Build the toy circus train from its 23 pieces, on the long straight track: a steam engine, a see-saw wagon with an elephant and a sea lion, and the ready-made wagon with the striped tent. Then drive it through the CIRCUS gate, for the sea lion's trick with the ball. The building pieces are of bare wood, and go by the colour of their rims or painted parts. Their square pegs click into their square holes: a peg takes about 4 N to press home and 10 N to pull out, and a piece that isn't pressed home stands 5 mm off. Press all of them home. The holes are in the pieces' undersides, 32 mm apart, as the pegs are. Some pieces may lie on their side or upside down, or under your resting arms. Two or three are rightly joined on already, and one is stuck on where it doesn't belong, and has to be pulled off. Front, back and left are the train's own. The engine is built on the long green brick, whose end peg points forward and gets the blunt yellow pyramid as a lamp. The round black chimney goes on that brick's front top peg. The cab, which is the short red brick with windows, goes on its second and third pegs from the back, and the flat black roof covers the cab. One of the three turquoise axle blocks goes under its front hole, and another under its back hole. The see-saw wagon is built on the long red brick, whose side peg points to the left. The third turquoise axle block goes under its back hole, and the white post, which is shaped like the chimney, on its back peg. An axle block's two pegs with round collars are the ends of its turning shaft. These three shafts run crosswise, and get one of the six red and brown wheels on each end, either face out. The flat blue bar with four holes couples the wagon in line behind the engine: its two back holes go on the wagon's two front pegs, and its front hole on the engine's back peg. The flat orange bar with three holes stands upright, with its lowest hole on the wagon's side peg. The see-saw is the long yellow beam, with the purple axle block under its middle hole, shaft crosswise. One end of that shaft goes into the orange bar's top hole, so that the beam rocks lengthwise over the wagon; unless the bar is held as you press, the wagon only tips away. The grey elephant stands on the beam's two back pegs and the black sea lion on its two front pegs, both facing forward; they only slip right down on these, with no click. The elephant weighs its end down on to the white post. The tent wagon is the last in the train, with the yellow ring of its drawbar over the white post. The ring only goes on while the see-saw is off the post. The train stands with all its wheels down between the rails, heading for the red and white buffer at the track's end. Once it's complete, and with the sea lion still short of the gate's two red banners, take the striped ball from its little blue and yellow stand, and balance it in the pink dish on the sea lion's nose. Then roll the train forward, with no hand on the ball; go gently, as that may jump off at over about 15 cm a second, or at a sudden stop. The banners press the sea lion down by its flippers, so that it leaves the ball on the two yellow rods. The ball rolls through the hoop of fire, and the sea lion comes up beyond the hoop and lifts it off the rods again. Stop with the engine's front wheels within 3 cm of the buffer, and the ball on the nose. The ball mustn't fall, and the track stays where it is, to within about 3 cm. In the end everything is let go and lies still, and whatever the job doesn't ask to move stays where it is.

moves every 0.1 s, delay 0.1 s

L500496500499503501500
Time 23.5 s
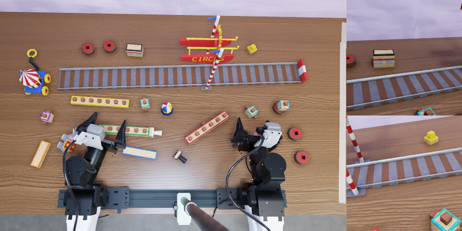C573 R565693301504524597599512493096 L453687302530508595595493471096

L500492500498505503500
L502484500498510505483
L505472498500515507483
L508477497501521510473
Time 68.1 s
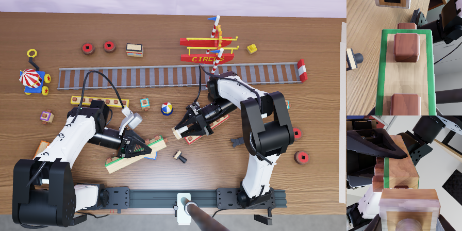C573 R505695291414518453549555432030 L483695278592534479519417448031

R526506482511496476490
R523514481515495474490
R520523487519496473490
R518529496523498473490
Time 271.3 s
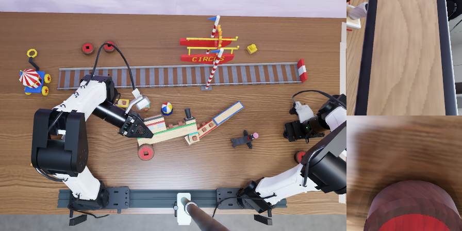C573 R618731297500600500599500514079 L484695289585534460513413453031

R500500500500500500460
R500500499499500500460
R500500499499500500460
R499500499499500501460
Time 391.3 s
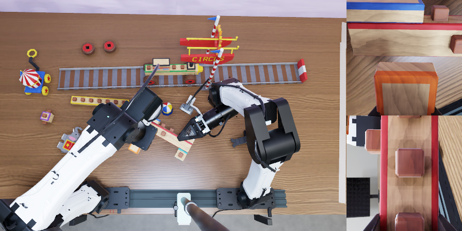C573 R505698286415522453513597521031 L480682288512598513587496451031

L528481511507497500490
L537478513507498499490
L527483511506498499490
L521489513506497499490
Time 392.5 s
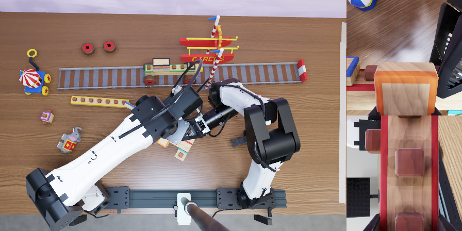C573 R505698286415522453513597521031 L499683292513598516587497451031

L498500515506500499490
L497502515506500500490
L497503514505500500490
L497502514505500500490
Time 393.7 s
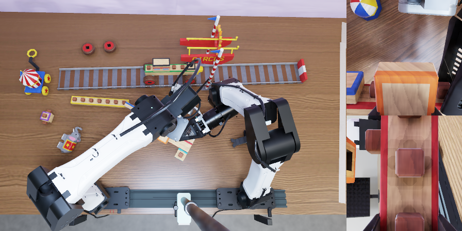C573 R505698286415522453513597521031 L499685296513597519587498451031

L499498503
L499499501
hold
hold
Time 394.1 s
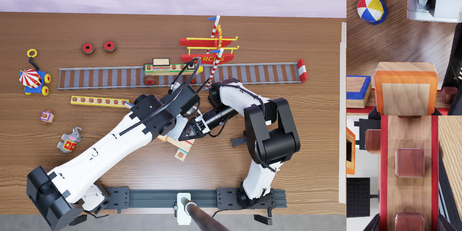C573 R505698286415522453513597521031 L498685297512597521587500451031

hold
L500502501
L500504502
L499507504
L500508504
L500508504
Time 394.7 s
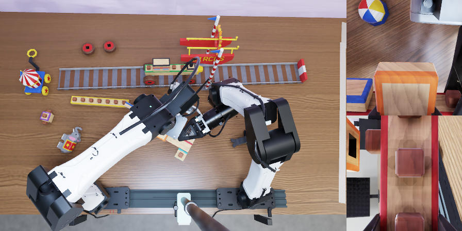C573 R505698286415522453513597521031 L498686298512597522587500451031

L502505502
L502504501
L502503500
L501503499
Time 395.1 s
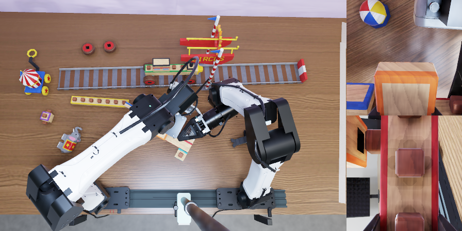C573 R505698286415522453513597521031 L498687299513597522587500451031

L501503499
L501503499
L501502499
L501502499
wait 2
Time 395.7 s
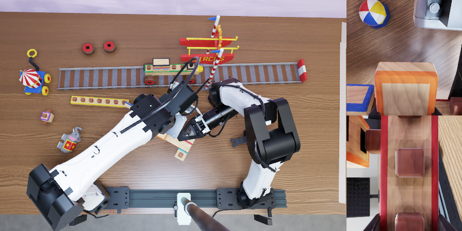C573 R505698286415522453513597521031 L498688299512597522587500451031

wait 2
L501501500
L501502500
L500503501
L500503501
L500503501
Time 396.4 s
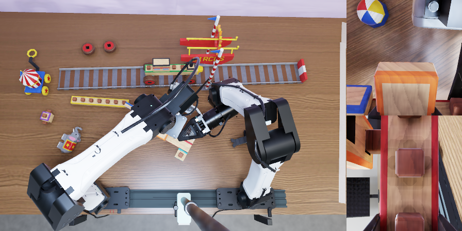C573 R505698286415522453513597521031 L498688299513597521587499451031

L500503502
L500502501
hold
hold
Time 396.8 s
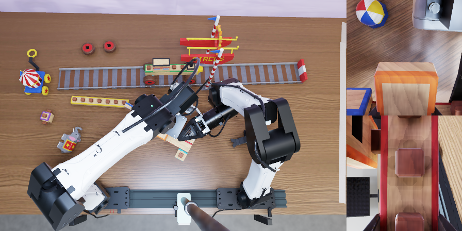C573 R505698286415522453513597521031 L498689299513597521587499451031

hold
L500501501
L500503501501500499490
R499497501500501501490 L500505502
R498495501500501502490 L500507502
R497491502499503504490 L499506503
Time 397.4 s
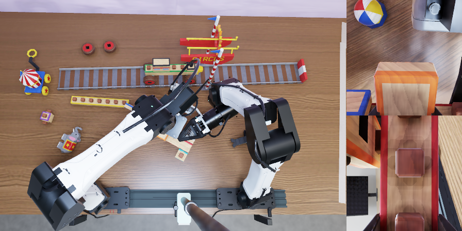C573 R505698286415523452514596522031 L498691299513597521587499451031

R495487503499504505490 L499506503501500501490
R495486504499504505490 L498504503
R495487504500504506490 L498503503
R495487504500504506490 L498503503
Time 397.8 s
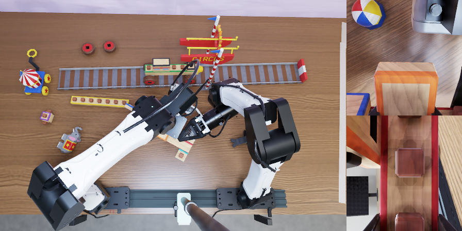C573 R505698286415523452514597521031 L499692299514597521587498451031

R495487504500504506490 L498503502
R495487504500504506490 L498503502
R495487504500504506490 L498503502
R496487504500504505490 L498503502
R496487504500504505490 L498503502
R496487504500503505490 L498503502
R496488504500503505490 L498503502
R496488504500503505490 L498503502
R496489504500503505490 L498504502
R496489504500503504490 L498504502
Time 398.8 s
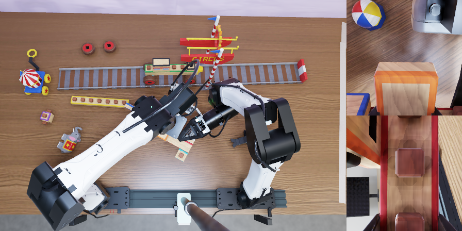C573 R505698286415523453514597521031 L499691299514597521587498450031

R496490504500503504490 L498505502
R496490503500503504490 L498505502
R496491503499503504490 L498506502
R496491504499503504490 L498506502
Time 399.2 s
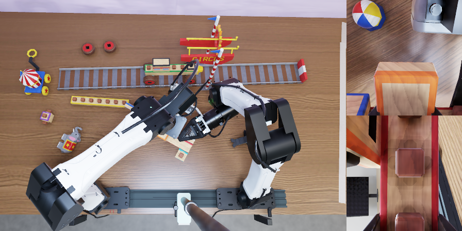C573 R505698286415522453513597522031 L499691299515596522587498450031

R496492504499503503490 L498507502
R496492504499503503490 L498508503
R496493504499503503490 L498508503
R496493504499503503490 L498509503
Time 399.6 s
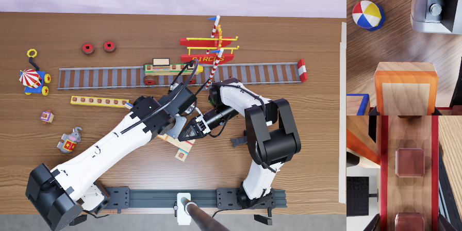C573 R505697286415522453513597522031 L499690299515596522587498450031

R496494504499503503490 L498509503
R496494504499503503490 L498509503
R496494504499503503490 L498510503
R496495504499503503490 L498510503
R496495504499503503490 L498510503
R496495504499503503490 L498510503499499503490
R496495504499503503490 L498510503
R496495504499503503490 L498510503
R497496504499503503490 L498511502
R497496504499503503490 L498511502
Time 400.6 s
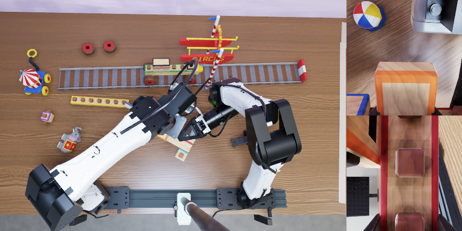C573 R505697286415522453513597522031 L499690299515596522587498450031

R497496504499503504490 L498511502
R497496504499503504490 L498511502
R497496504500503504490 L498511502
R497496504500503504490 L498511502
R497496504500503503490 L498511502
R498499503499502502490 L498509502
R499502503 L499507502500499502490
R499502503500502501490 L499507502
R500504502499501500490 L499506502
R501507501 L499505501500499501490
R501507501 L499505501500499501518
R501507502 L499505501500499501518
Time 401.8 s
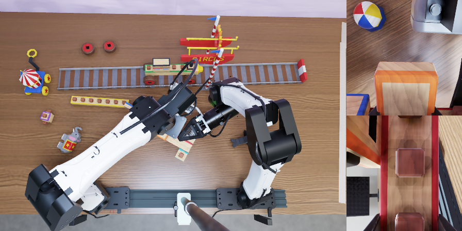C573 R505696286415522453513597522031 L499689299515596522587498450031

R501507502 L499505501500499501516
R506520498500497493490
R508527499500496491490 L497501496
R509529499500496490490 L496501495497500502500
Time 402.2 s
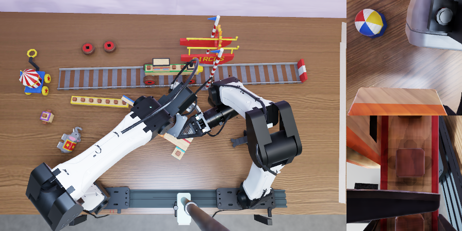C573 R503691287411515456506598520031 L499690301516596525587499450047

R509529498500495491490 L496501495497500502500
R508529498501495491490 L497501495
R508527497501495491490 L497499495
R508525497502495492490 L498499496
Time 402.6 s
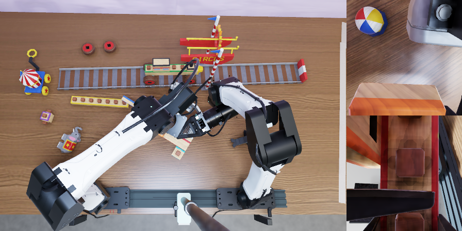C573 R503692287412516456508598520031 L499691300514596524587499450047

R507520496502495493490 L500498498
R505515496502496495490 L502497500
R503509495502496496490 L505496503502500497500
R502505495501497497490 L506496505503500497500
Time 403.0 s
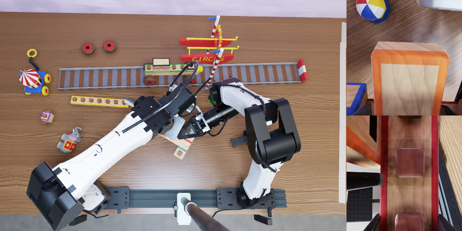C573 R504697287413520455512597521031 L497692298511597520587500450047

R501502496 L506496505503500497500
R500500497 L506496505503500497500
R499498498 L505496504502500498500
R499497499 L503497503
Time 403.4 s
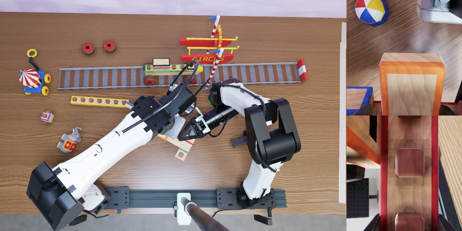C573 R505698287415523453514597521031 L498692299513597521587499450047

R499497500 L502497502
R499497500 L502497502
R499497500 L501497501
R499497500 L501498501
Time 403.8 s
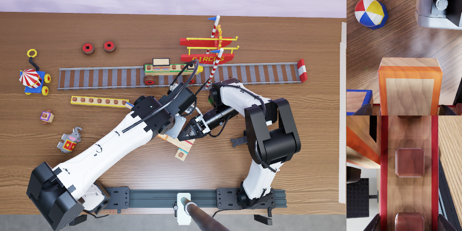C573 R505698287415523453514597521031 L498691299513597522587499451047

R499497500
R499498500
R500498500
R500498500
R500498500
R502493499498502499490 L498491497
R504488499497504497490 L497482495
R507482498494507495490 L494469491500501500500
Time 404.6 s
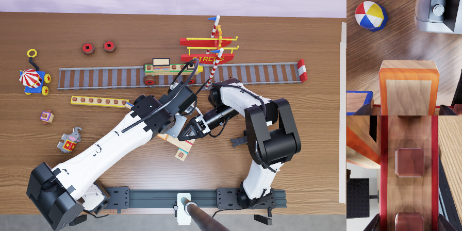C573 R505698286415523453515597521031 L499689300514596522587499451047

R509480499492509493490 L490462488500502500500
R509485501492509493490 L489467486
R509486502491510492490 L479478497499499499507
R510487502490510490490 L470492510499495498507
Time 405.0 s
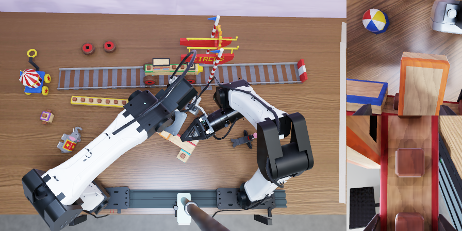C573 R507691285413525458521597514031 L498679299516596524587498450048

R510487502490510490490 L466500518499493498500
R510487503491511489490 L466507523500493497507
R510489502490511489490 L471512524501495497507
R510490502490511488490 L474515527503495496500
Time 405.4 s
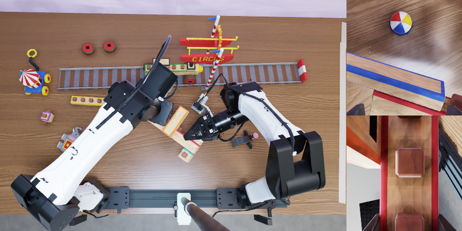C573 R510685284411529464530595503031 L488678306515595525592496460058

R508495504492508491490 L483510521503498496500
R508495506492508491490 L484510522504499495507
R508494507492509490490 L483511525505499495507
R509490507492510489490 L477516530505497495500
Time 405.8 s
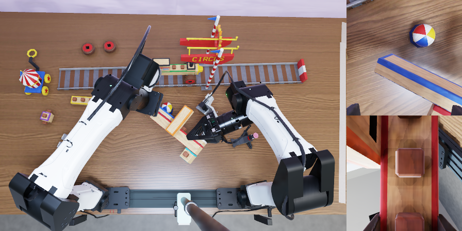C573 R512681283411533469538592491031 L480682314517594528594493467064

R507490507495509491490 L483513523505498496500
R506489510495509491490 L485513525505500496500
R506489512493510491490 L485516527505500496500
R507487514493511490490 L480520532506499496500
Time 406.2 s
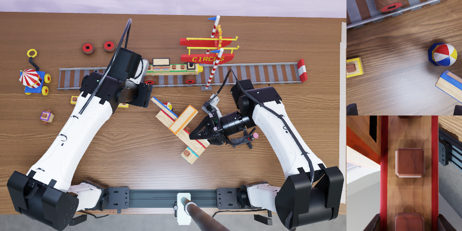C573 R513678283412538473544588481031 L473685322519592534596491472066

R506489513496509492490 L484520525504500498500
R505489514495509491490 L485519526505501498500
R505489515494510490490 L484518529506502497500
R505488518494511489490 L479521533507501497500
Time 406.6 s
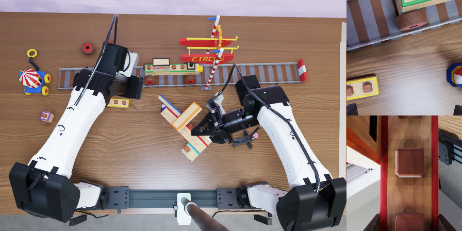C573 R514674285413543477549582470031 L467689331519590539596490475066

R504490516496509491490 L483519525505502498500
R503491517496509491490 L486519525506503498500
R502492519495510491490 L485518528507504498500
R502491522495511490490 L479521533508503498500
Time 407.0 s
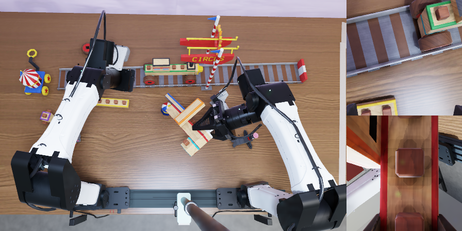C573 R515671287415548480552575459031 L460693339520588544597489476066

R502493520497509492490 L483519526506502499500
R500496521496509491490 L485519526507503499500
R499498522495509490490 L485518528508504499500
R497498526494510489490 L481521533508505499500
